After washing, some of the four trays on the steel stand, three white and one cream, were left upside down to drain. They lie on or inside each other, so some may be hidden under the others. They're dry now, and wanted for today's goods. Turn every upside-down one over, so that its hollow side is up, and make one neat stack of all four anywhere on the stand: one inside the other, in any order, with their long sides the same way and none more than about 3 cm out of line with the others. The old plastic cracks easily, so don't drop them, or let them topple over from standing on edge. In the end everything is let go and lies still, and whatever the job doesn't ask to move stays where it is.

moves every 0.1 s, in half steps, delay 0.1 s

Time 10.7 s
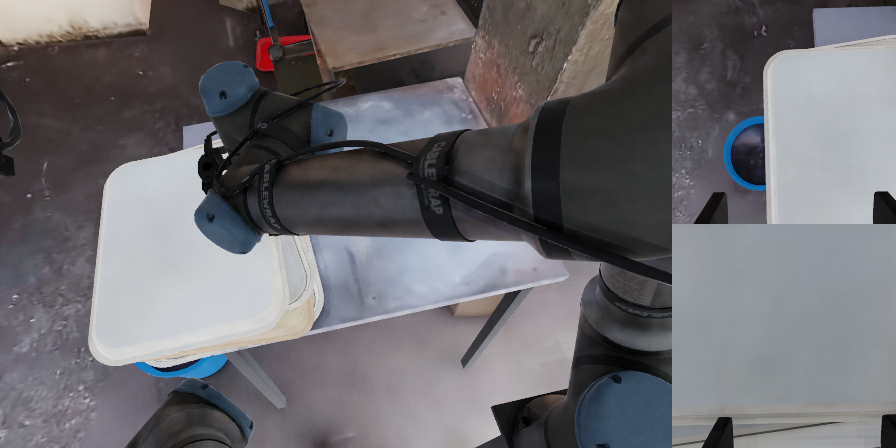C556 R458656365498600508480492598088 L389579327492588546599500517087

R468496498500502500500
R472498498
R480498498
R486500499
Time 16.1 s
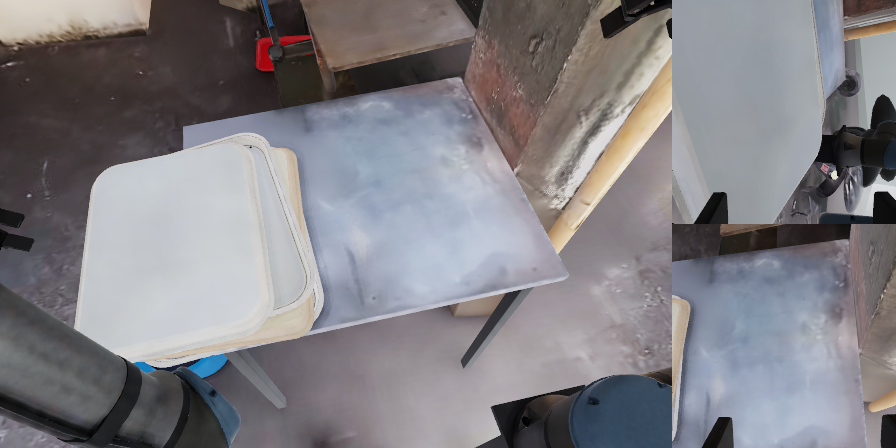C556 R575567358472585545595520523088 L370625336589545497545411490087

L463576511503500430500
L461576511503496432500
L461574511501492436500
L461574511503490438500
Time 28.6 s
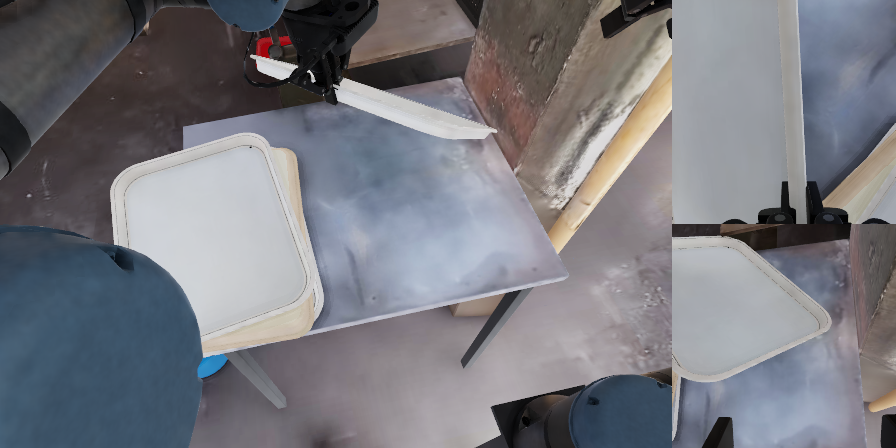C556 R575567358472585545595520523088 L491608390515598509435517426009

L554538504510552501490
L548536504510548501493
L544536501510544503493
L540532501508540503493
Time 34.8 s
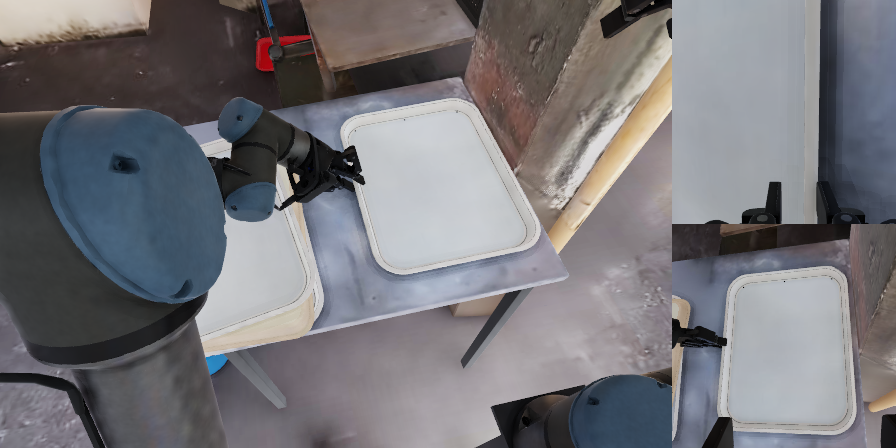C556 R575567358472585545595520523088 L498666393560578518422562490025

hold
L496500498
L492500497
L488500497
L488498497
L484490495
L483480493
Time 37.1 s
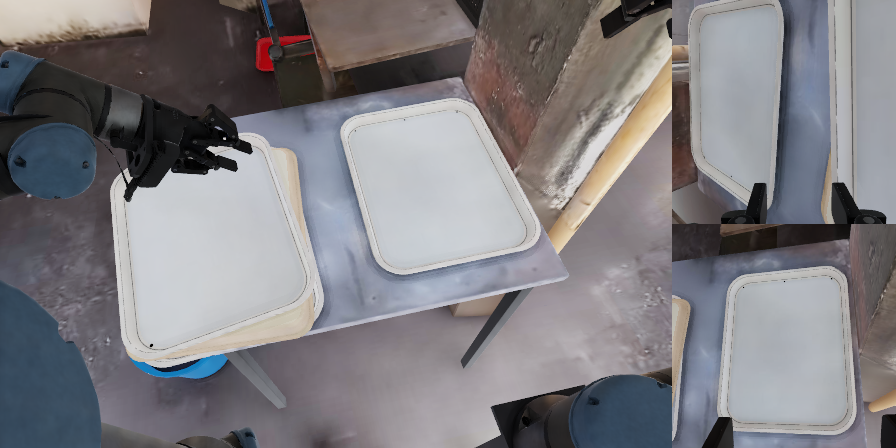C556 R575567358472585545595520523088 L447622373564572526429569484043

L414434465502494494500
L414434465502494496500
L446458478
L477482490
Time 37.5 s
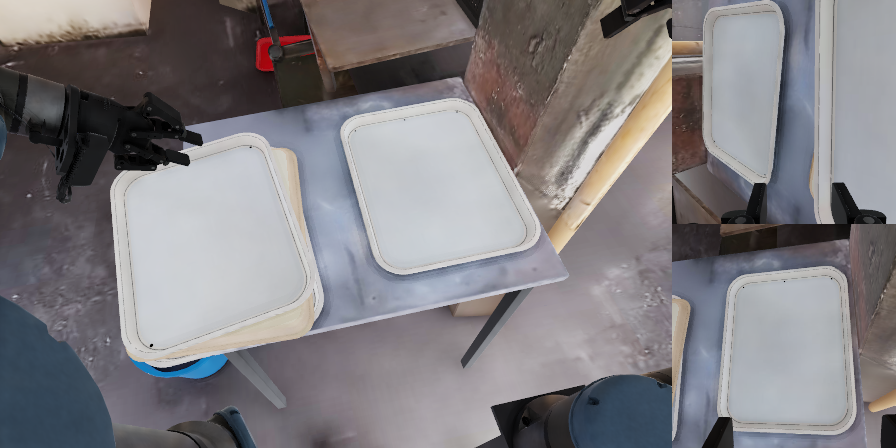C556 R575567358472585545595520523088 L431610367566570529432571482043

hold
hold
L484514499
L438546493500498502500
L375592480498498504500
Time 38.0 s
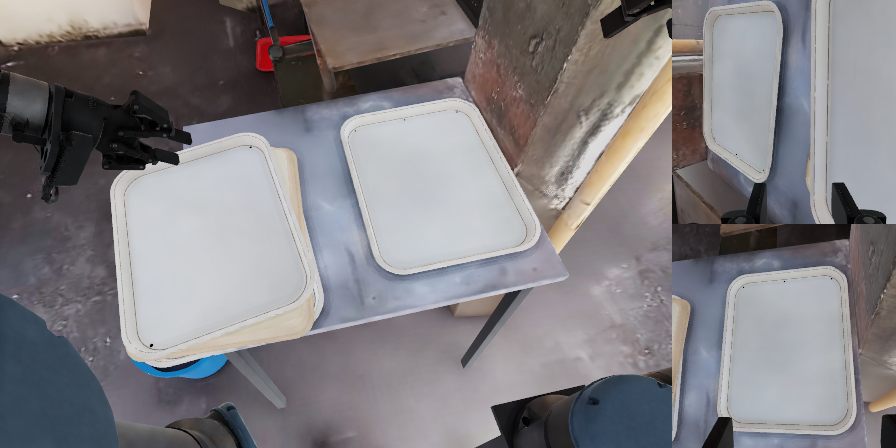C556 R575567358472585545595520523088 L428610366565570529432571482043

L329628461498498506500
L310646435
L318648414
L345632404
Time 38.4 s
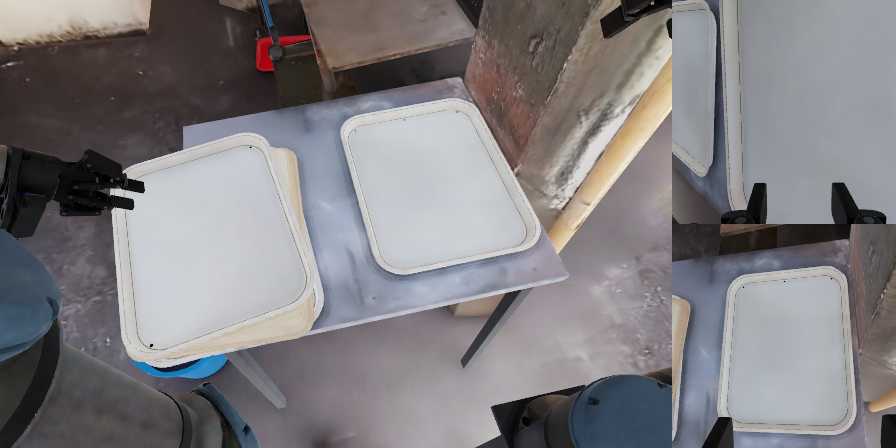C556 R575567358472585545595520523088 L398633358563572529430569480043

L384606413500502496500
L431568438
L470532472
L495508492
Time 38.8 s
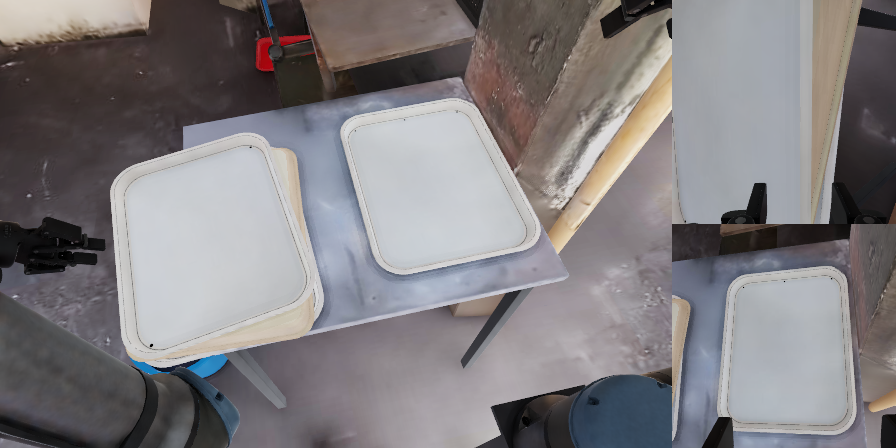C556 R575567358472585545595520523088 L378650344565571529431570481043

hold
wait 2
L508508503
L515516507
L521524510
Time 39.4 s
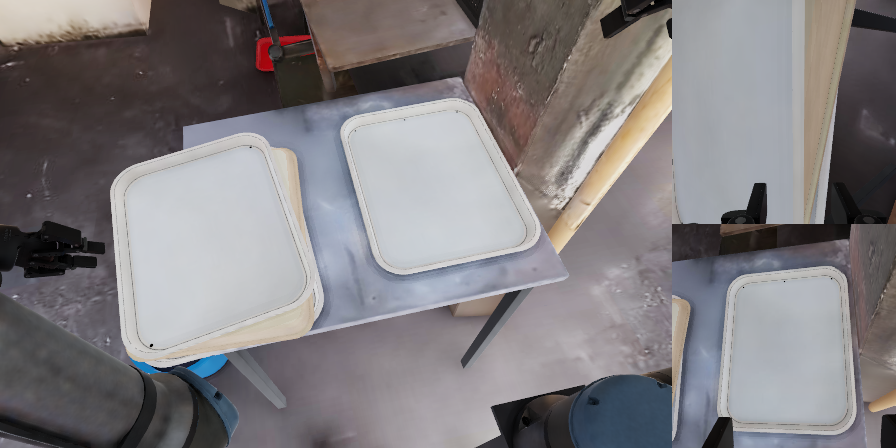C556 R575567358472585545595520523088 L379652344564571529431570481043

L521524510
L515518507
L517518507
L519520510
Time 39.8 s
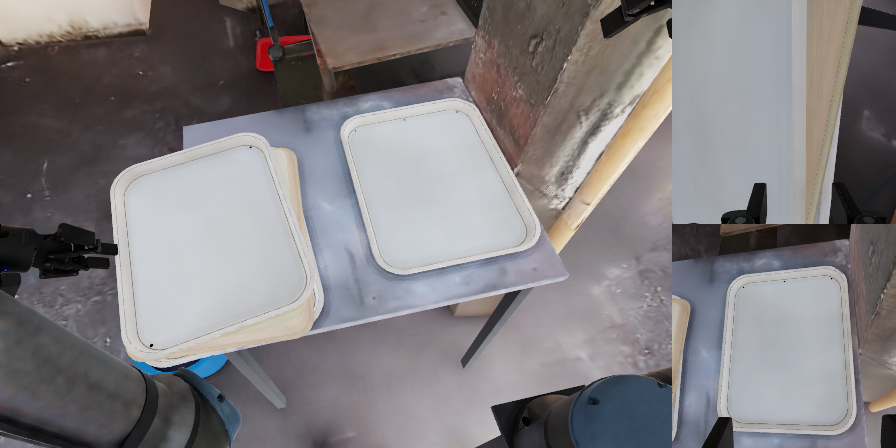C556 R575567358472585545595520523088 L382655345564571529431570481043

L523524510
L521524512
L517518507
L513514507
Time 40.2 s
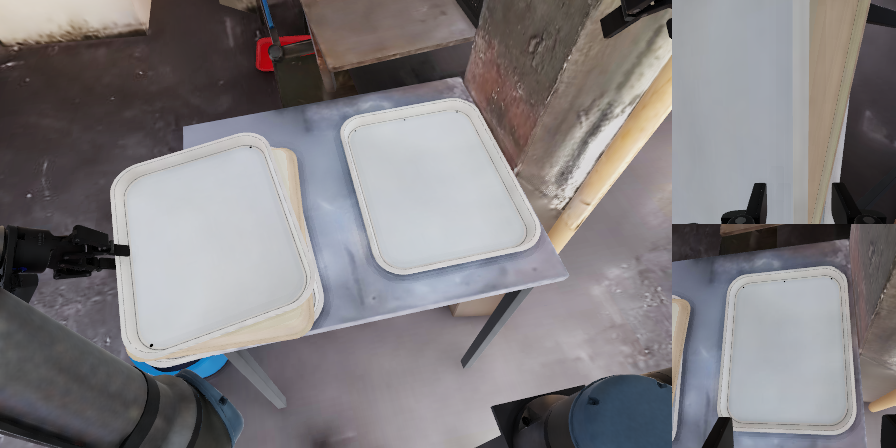C556 R575567358472585545595520523088 L385659347564571529431570481043

L512512505
L512510505
L508506503
L504502502500500500460
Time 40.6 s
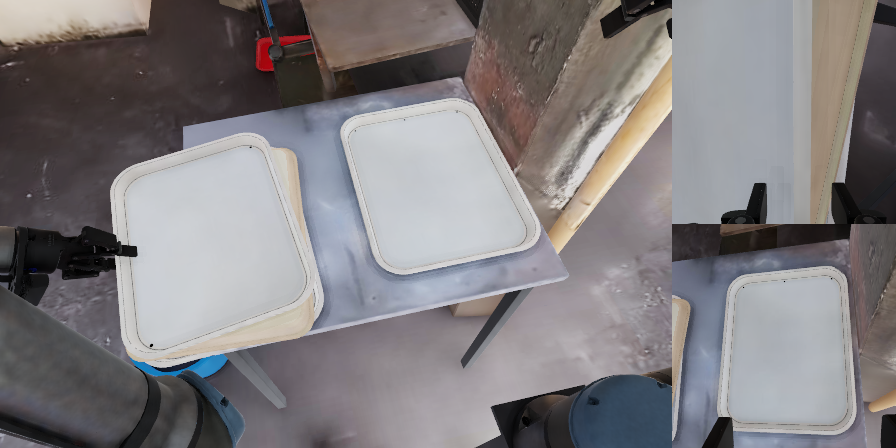C556 R575567358472585545595520523088 L387662347564571529431570481043

L502502502500500500460
L502502500500500500460
L502500500500500500474
L502500500500500500490
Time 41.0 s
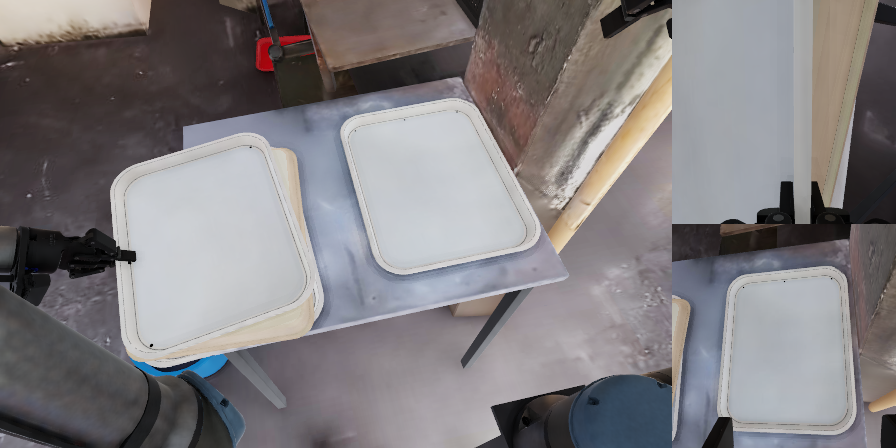C556 R575567358472585545595520523088 L388662348564571529431570481009

L502500502500500500493
L500500502500500500493
L500500500502500500493
hold
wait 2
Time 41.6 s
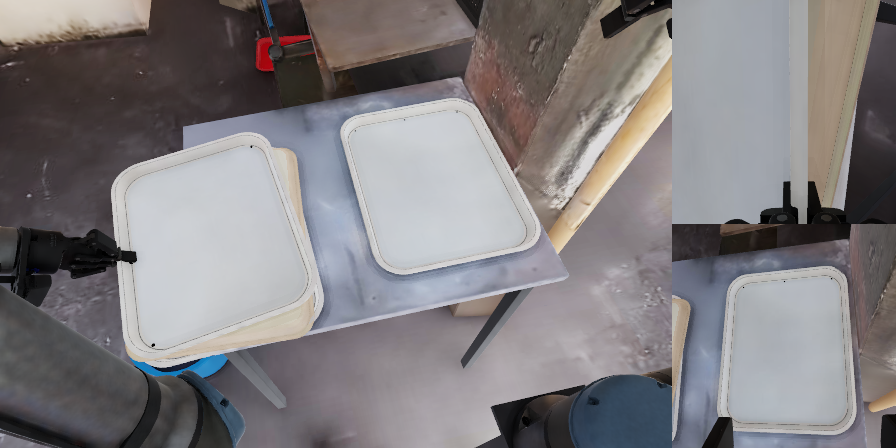C556 R575567358472585545595520523088 L388662348564571529431570482007

hold
L500492500
L500484500
L518450503
L535424509
L563416519500504500493
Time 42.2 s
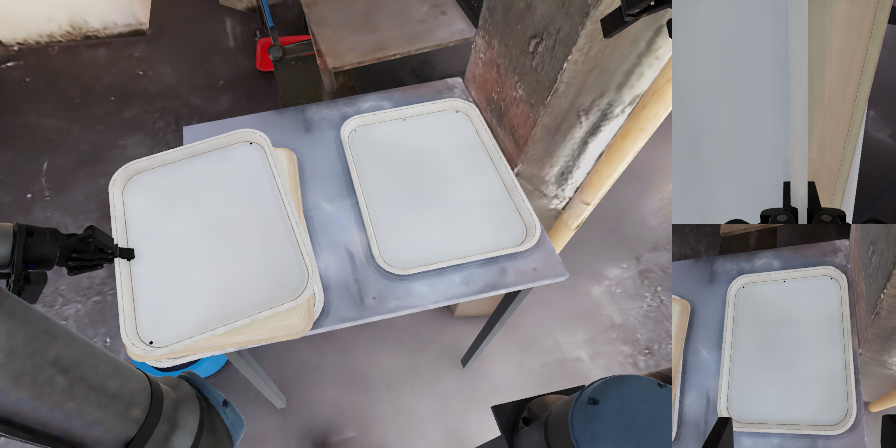C556 R575567358472585545595520523088 L389657348564571529431570481007

L578428526
L590436531500506500493
L590436531500506500493
L590436531500508500493
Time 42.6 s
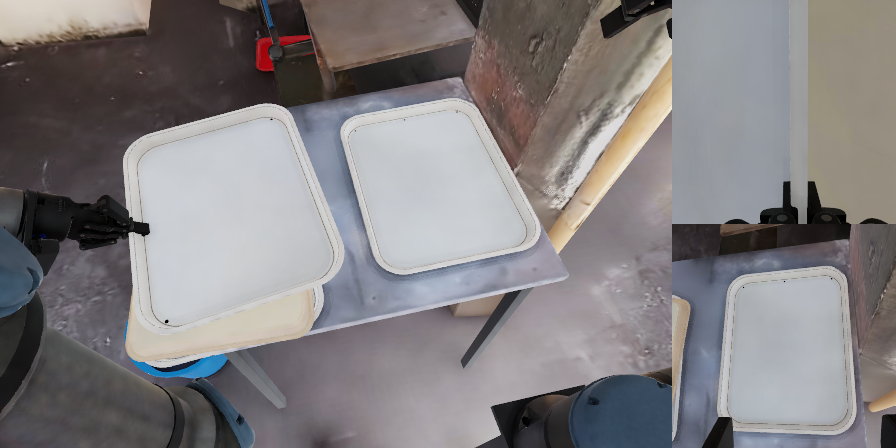C556 R575567358472585545595520523088 L403643352565571527431570483007

L590436531500506500493
L559458521
L525482508
L500500500
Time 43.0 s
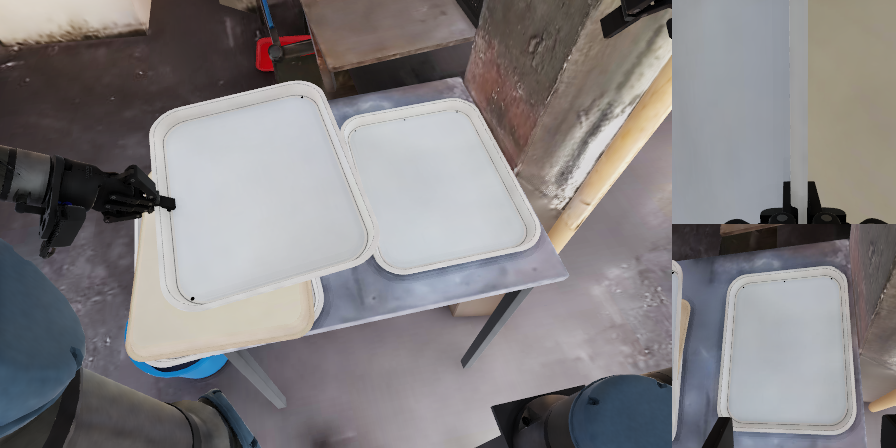C556 R575567358472585545595520523088 L417634357566571525430570485007

hold
L504502506
L516510521498502504493
L539520543496504506493
L563530565493506508493
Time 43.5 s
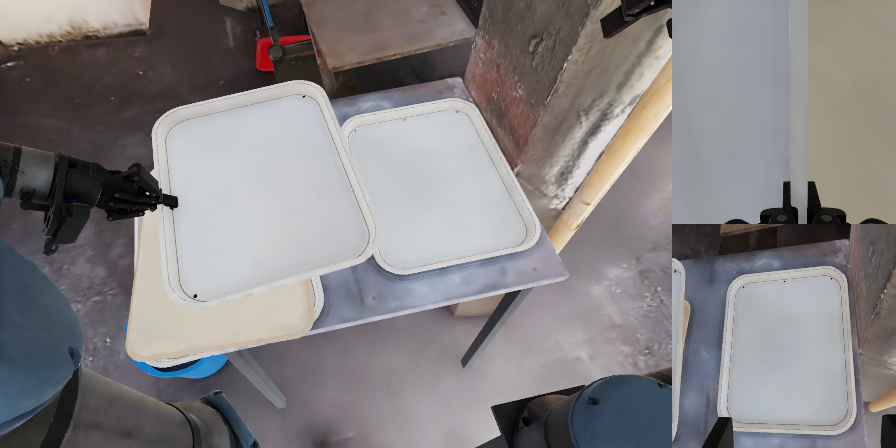C556 R575567358472585545595520523088 L418635359565572524429569485007

L590536581493506508493
L615542591495506508493
L643546593495506508493
L668548589497504508493
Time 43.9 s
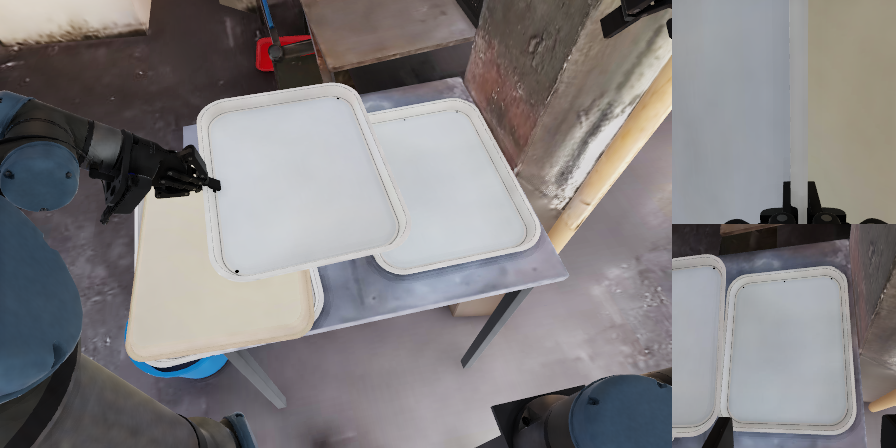C556 R575567358472585545595520523088 L435641374562576520425565486007

L686548579500504506493
L698548561
L697544545502504500493
L691540527502504498493
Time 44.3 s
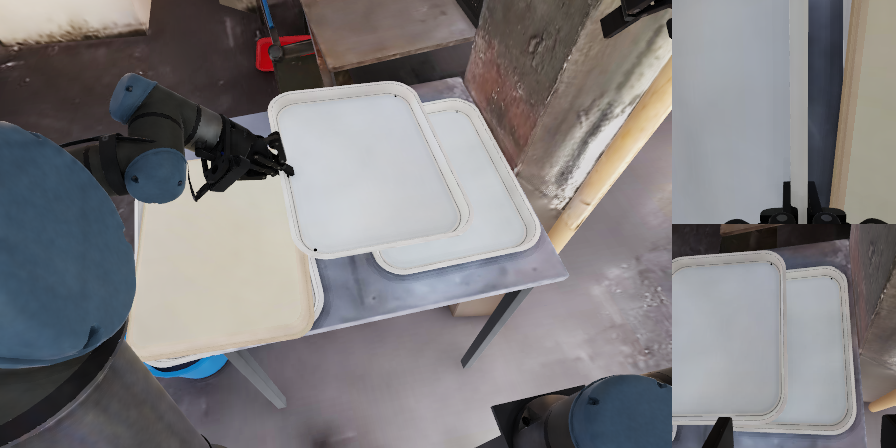C556 R575567358472585545595520523088 L474651389560578518423563487007

L666532513502504496493
L630524502
L580514498
L536508499
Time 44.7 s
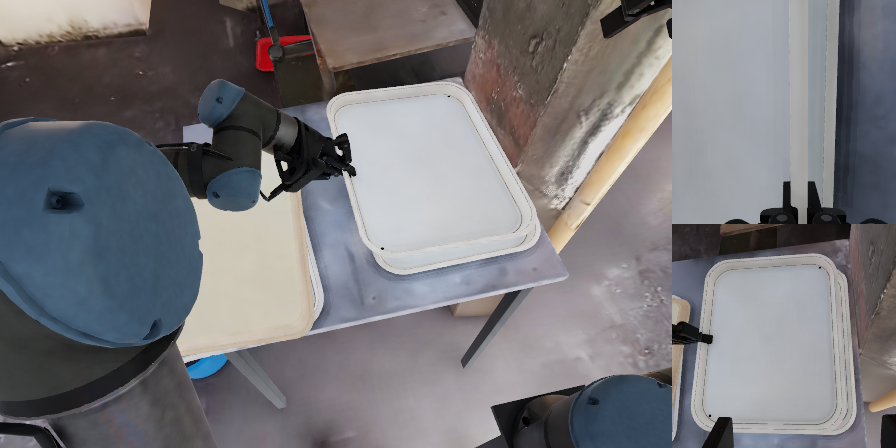C556 R575567358472585545595520523088 L497655390562577518424564489007

L508504499
hold
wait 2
L506510500
L512518503500502502493
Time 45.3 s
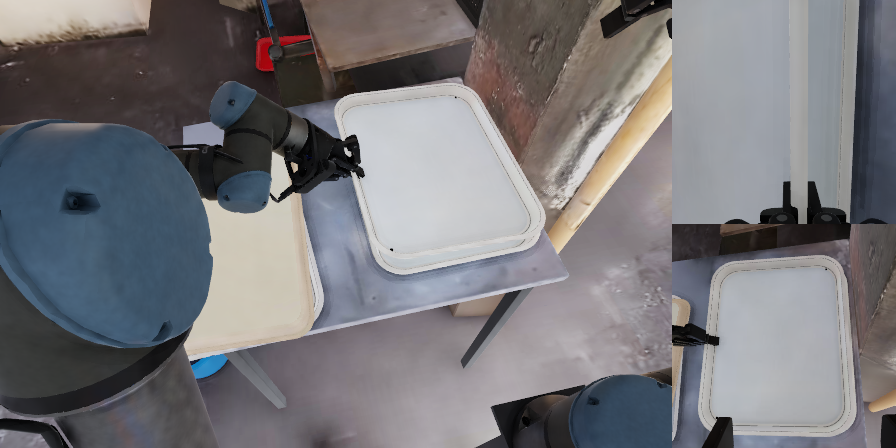C556 R575567358472585545595520523088 L500656390562577518424564489007

L516526503500500504493
L514522505
L510518503500500504493
L506516500
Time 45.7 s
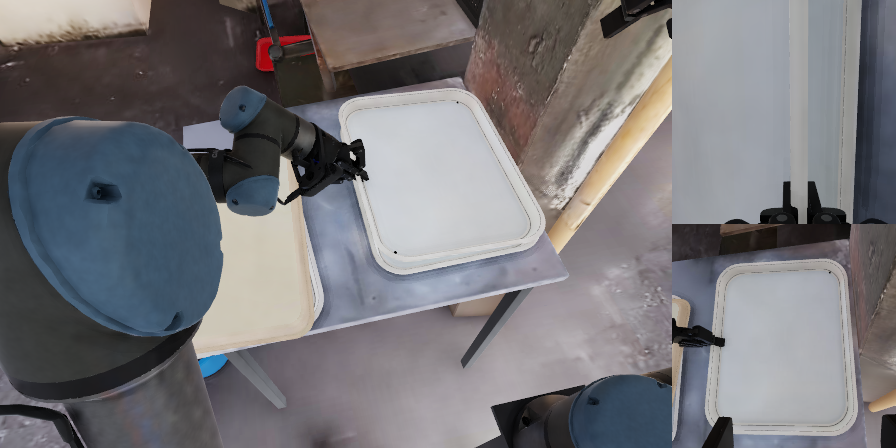C556 R575567358472585545595520523088 L502660391560578518423562489007

L504514500
L502514502
L502512500
L502508500500500500518
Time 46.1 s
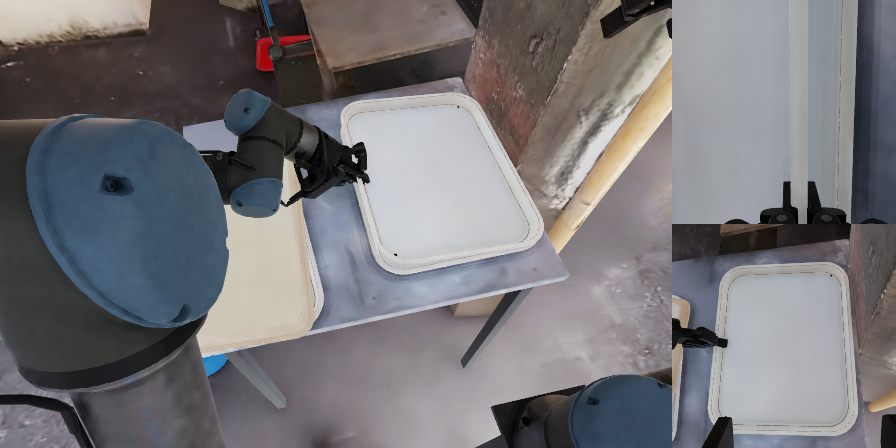C556 R575567358472585545595520523088 L503662391560578518422562490007

L502504498500500500518
L502502498500500500518
L502502498498500500507
hold
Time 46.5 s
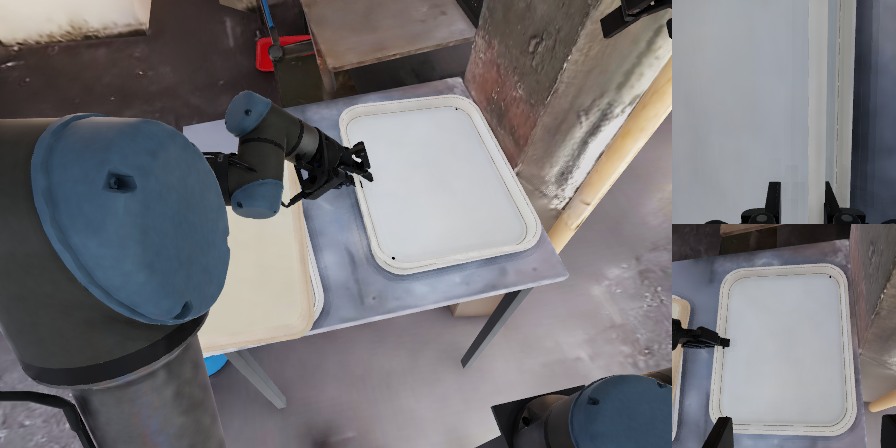C556 R575567358472585545595520523088 L503662391560578518422562490025

hold
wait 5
L494500500
L490500497
L488500497
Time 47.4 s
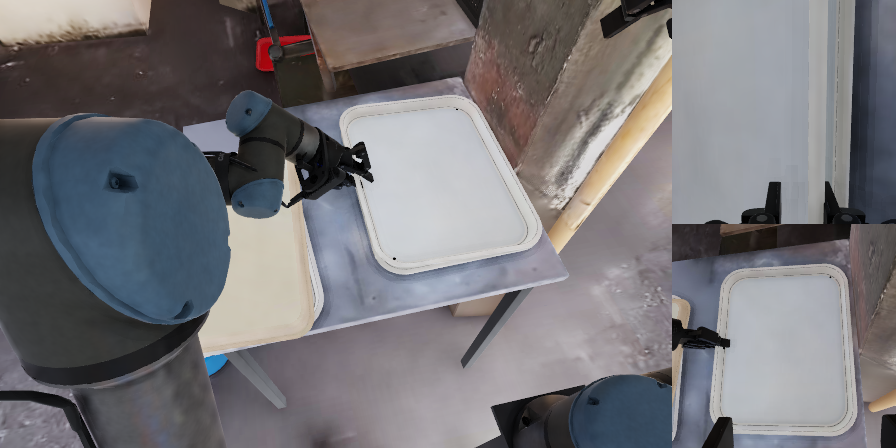C556 R575567358472585545595520523088 L503663391560578517422562489025

L488498499
L488498499
L488498499
L488498497
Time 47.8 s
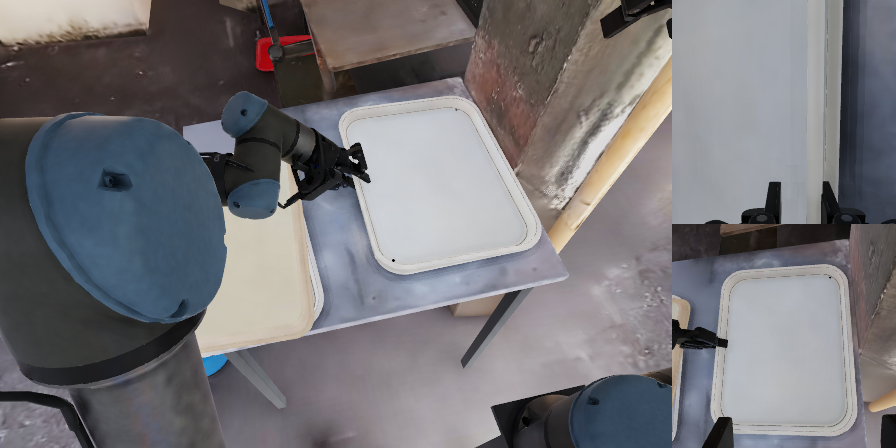C556 R575567358472585545595520523088 L501663391560578517422562489025

L490498499
L490498499
L490498499
L490498499
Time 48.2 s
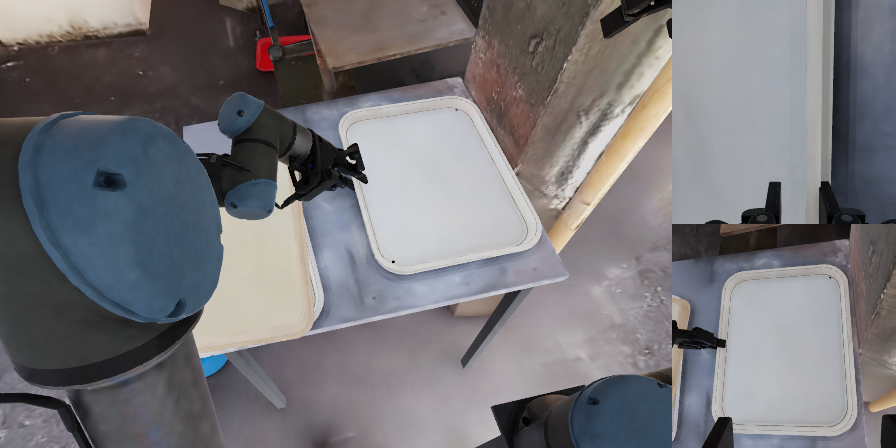C556 R575567358472585545595520523088 L500663391560578517422562489025

L492498499
L492498499
L492498499
L492498499
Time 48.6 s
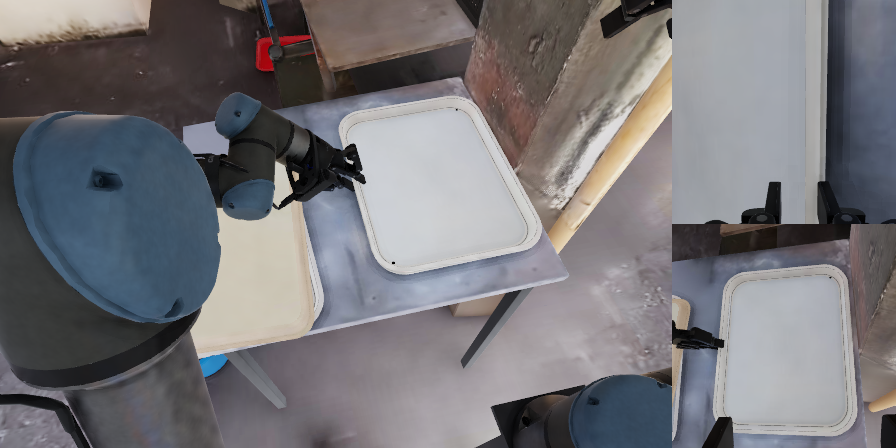C556 R575567358472585545595520523088 L499663390560578517422562489025

L492498499
L492498497
L490498499
L492498499
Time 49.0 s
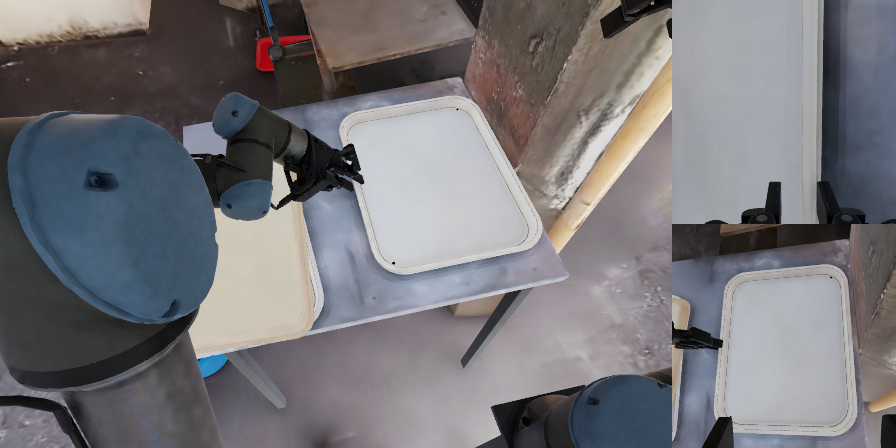C556 R575567358472585545595520523088 L498663390560578517422562489025

L492498499
L494498500
L494500500
hold
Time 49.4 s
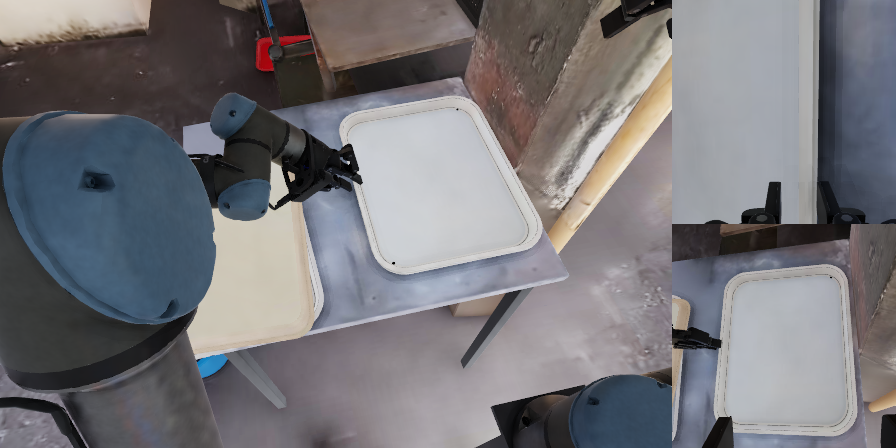C556 R575567358472585545595520523088 L497662390560578517422562489025

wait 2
L491500489500500506500
L486500479499500512500
L482500471499500516500
L484500471499500516500
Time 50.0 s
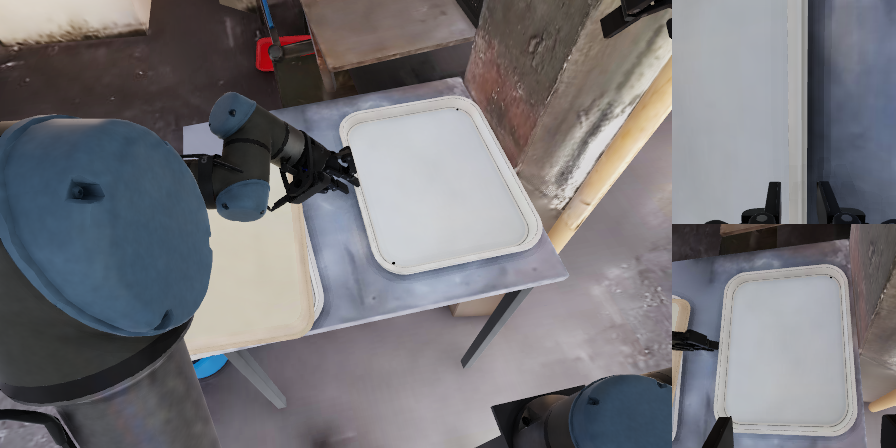C556 R575567358472585545595520523088 L495663388556581517419558489025

L482500471497500514500
L486500477497500512500
L486502477497500512500
L486502475499502514500
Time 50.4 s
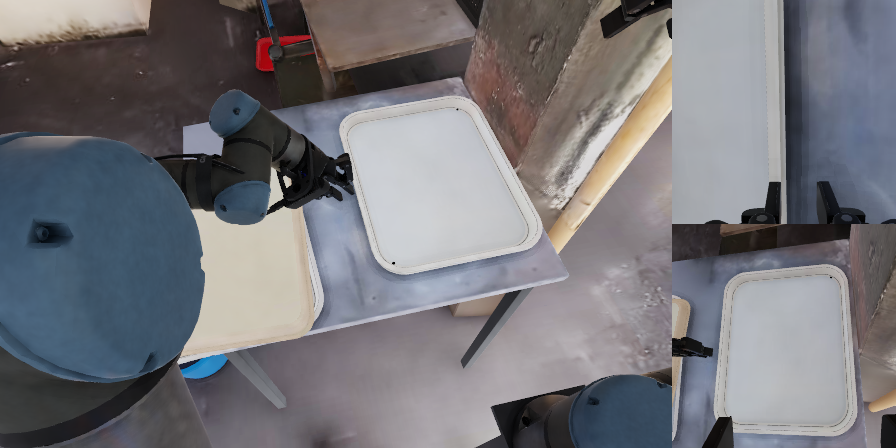C556 R575567358472585545595520523088 L492663383549586516415551488025

L484502471497502516500
L484500471497500516500
L484500471497500516500
L486500477499500512500
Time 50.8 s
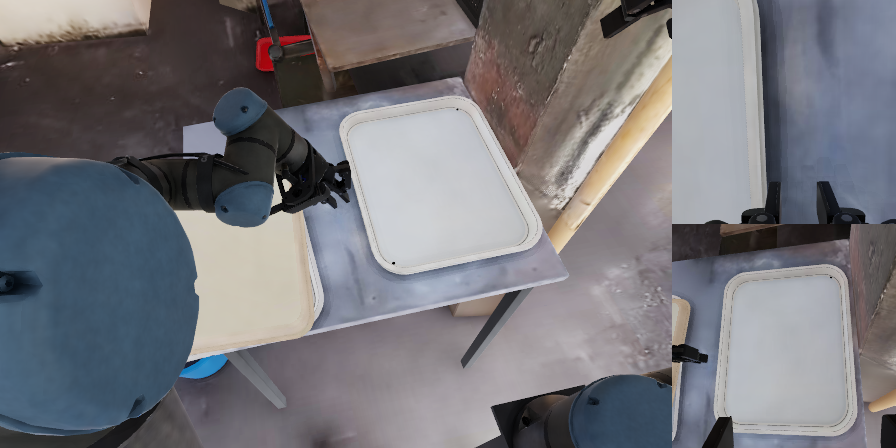C556 R575567358472585545595520523088 L489663377540591514410541487025

L486500477499502512500
L484502475499500512500
L484500471497500516500
L482502471497500516500
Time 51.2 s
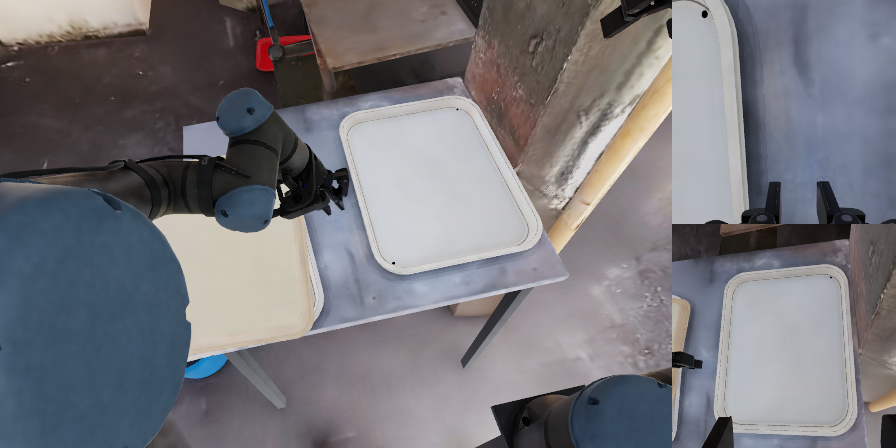C556 R575567358472585545595520523088 L486663374533593513407535488025

L484500471497502516500
L486500477499500512500
L486502477499500514500
L482504477497500516500
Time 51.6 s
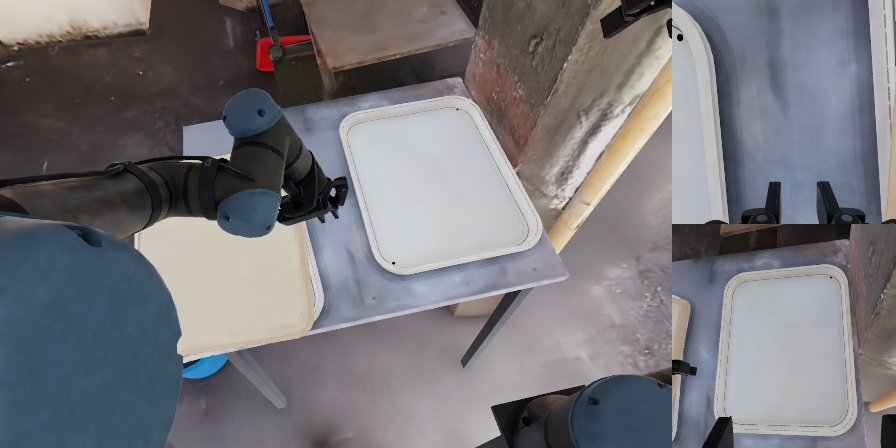C556 R575567358472585545595520523088 L483663369525596511404526487025

L480506474496500520500
L478506474496500520500
L485502483499500514500
L483508489497500518500
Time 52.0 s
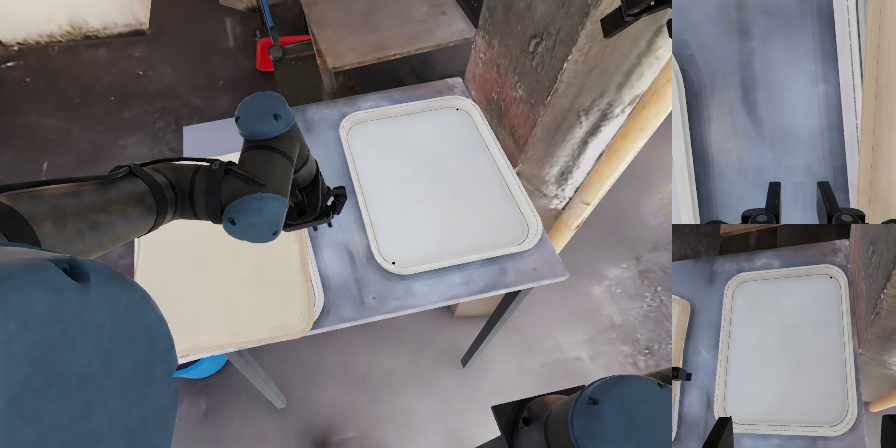C556 R575567358472585545595520523088 L479664365514599510402515487025

L481514492496498524500
L476518494496498528500
L480512494499498516500
L484506497500500506500
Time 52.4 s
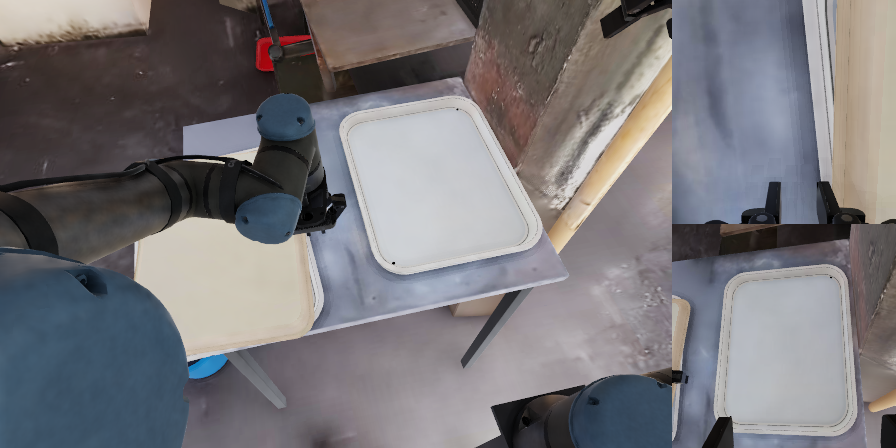C556 R575567358472585545595520523088 L476666363500600508401501486025

L486502497
L486498499
L486498499
L486498497
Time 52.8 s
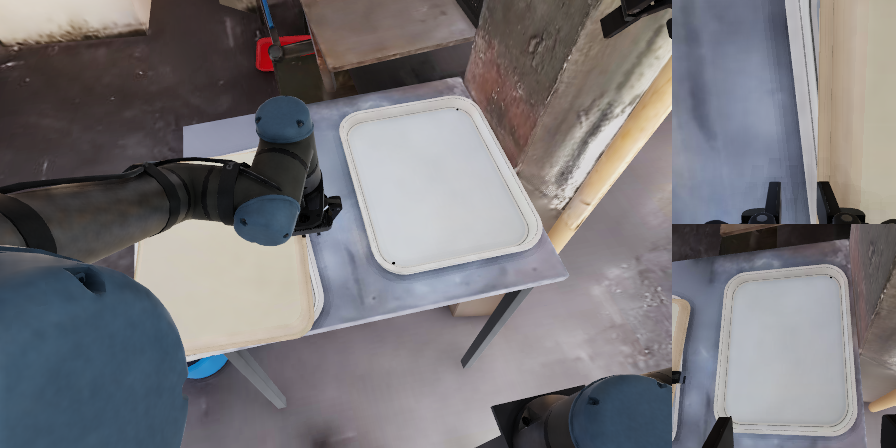C556 R575567358472585545595520523088 L473667363499600508401500486025

L482498497
L478498496
L470496496
L468496496
